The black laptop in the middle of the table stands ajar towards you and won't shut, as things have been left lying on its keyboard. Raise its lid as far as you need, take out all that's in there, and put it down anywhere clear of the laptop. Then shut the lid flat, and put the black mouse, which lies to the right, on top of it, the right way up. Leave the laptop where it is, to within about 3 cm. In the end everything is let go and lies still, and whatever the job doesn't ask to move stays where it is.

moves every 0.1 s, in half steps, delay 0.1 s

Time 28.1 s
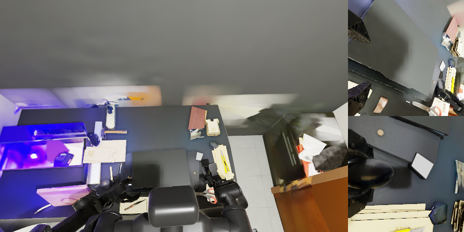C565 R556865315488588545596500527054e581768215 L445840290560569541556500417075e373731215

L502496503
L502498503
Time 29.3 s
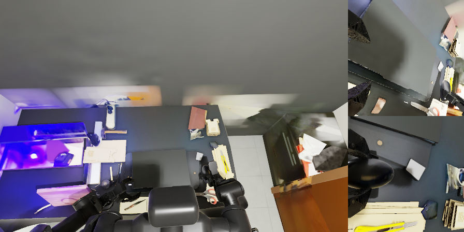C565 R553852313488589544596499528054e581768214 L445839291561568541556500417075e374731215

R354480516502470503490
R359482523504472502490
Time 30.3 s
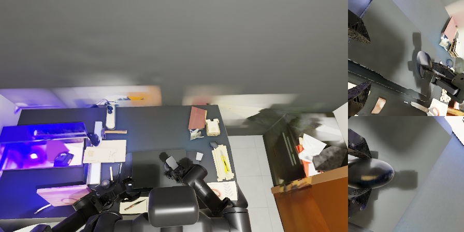C565 R492850318469589534575500566054e566775243 L445839291561568541556500417075e374731215

R500536500
R502528499
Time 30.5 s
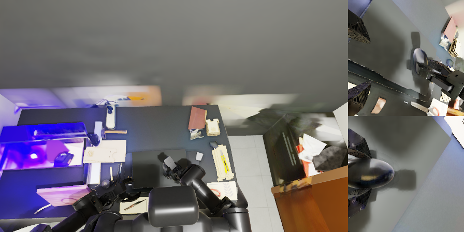C565 R491854319469588535574500567054e565775244 L445839291561568541556500417075e374731215

R498512501e512496514
Re512496514
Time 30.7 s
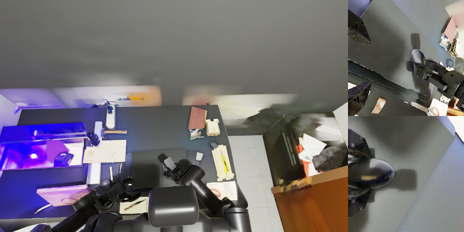C565 R491856318469588535574500567054e565775244 L445839291561568541556500417075e374731215

R502496506
R502496503
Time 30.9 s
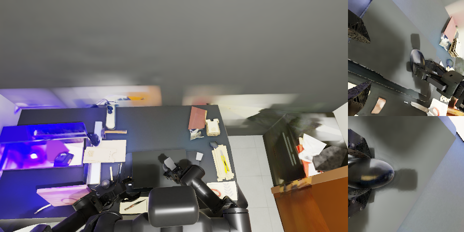C565 R491856319469588535574500567054e566775245 L445839291561568541556500417075e374731215

hold
R497496499
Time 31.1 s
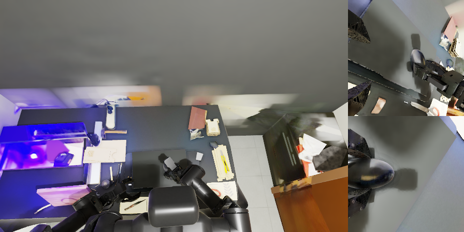C565 R491856319469588535574500567054e566775245 L445839291561568541556500417075e374731215

hold
hold
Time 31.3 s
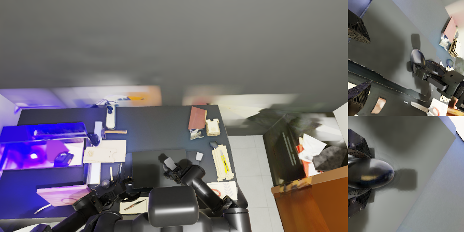C565 R491856319469588535574500567054e566775245 L445839291561568541556500417075e374731215

hold
hold
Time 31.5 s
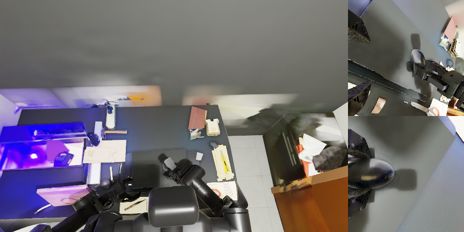C565 R491856319469588535574500567054e566775246 L445839291561568541556500417075e374731215

hold
R500500500500500500530
R500500500500500500530
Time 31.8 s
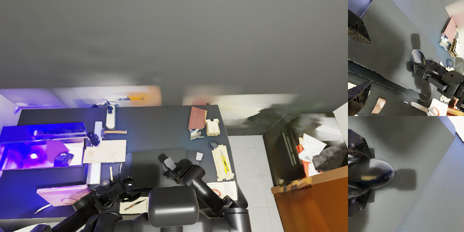C565 R491856319469588535574500567055e567775246 L445839291561568541556500417075e374731215

R500500500500500500525
R500500500500500500511
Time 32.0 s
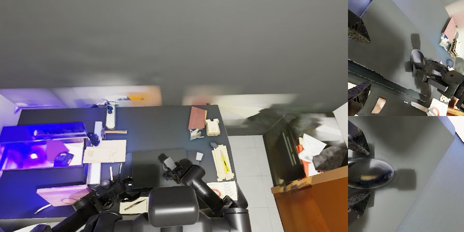C565 R491856319468588535574500567076e567775246 L445839291561568541556500417075e374731215

hold
hold
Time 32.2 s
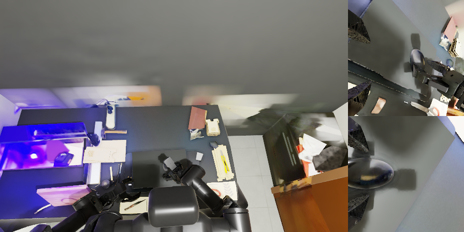C565 R491856319468588535574500567082e567775246 L445839291561568541556500417075e374731215

hold
R500484500
R500468500
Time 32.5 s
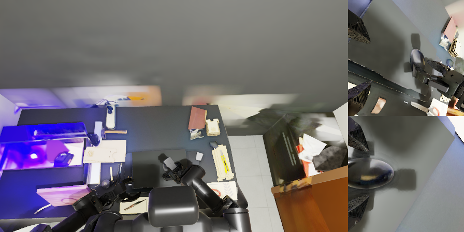C565 R491855319469588535574500567083e567775246 L445839291561568541556500417075e374731215

R506440498
R512422492
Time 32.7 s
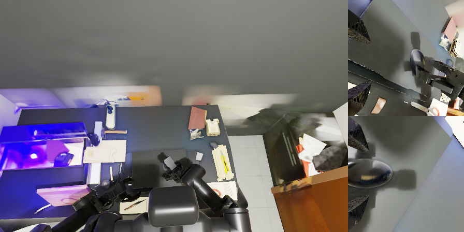C565 R491851319469588535574500567083e567775245 L445839291561568541556500417075e374731215

R530418480
R546424469e539494476
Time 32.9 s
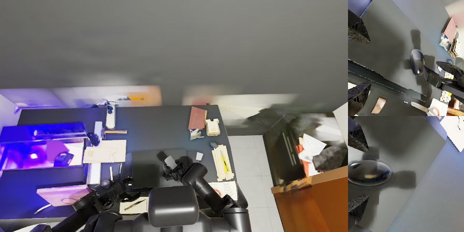C565 R493843318468588535574500568083e568775244 L445839291561568541556500417075e374731215

R553448464e546492476
R555464470
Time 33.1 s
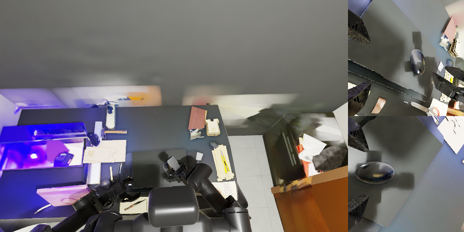C565 R497835314468588535574500568083e571774242 L445839291561568541556500417075e374731215

R541480475
R528488481
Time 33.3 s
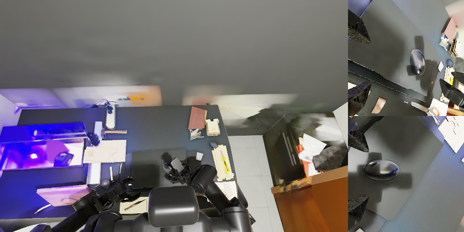C565 R501832312468588535574500567083e575773240 L445839291561568541556500417075e374731215

R514496488
R507502493
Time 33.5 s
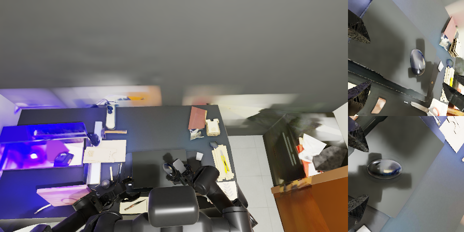C565 R503831310468588535574500567083e576773238 L445839291561568541556500417075e374731215

R502502496
R503502498
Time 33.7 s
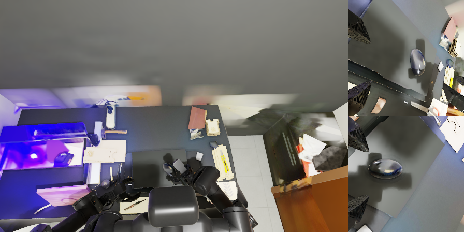C565 R504831310468588535574500567083e577773238 L445839291561568541556500417075e374731215

hold
hold
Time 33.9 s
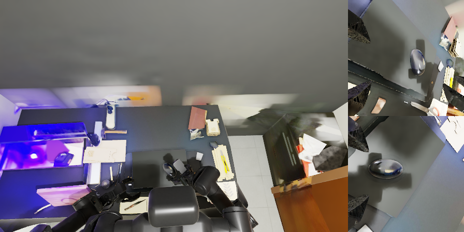C565 R504831310468588535574500567083e577773238 L445839291561568541556500417075e374731215

hold
hold
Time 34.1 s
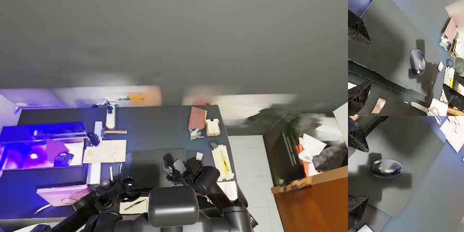C565 R504831310468588535574500567083e577773238 L445839291561568541556500417075e374731215

hold
hold
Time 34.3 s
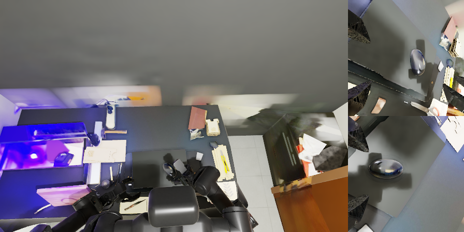C565 R504831310468588535574500567083e577773238 L445839291561568541556500417075e374731215

hold
hold
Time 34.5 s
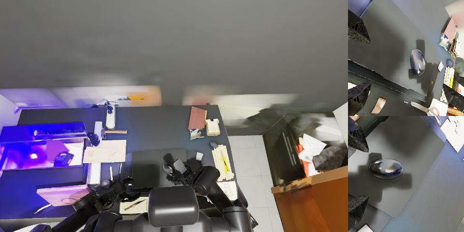C565 R504831310468588535574500567083e577773238 L445839291561568541556500417075e374731215

hold
hold
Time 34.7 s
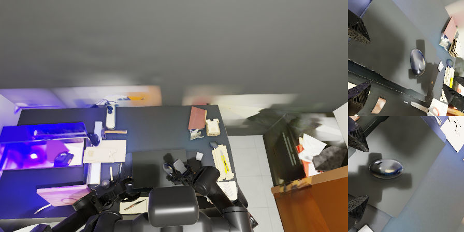C565 R504831310468588535574500567083e577773238 L445839291561568541556500417075e374731215

done
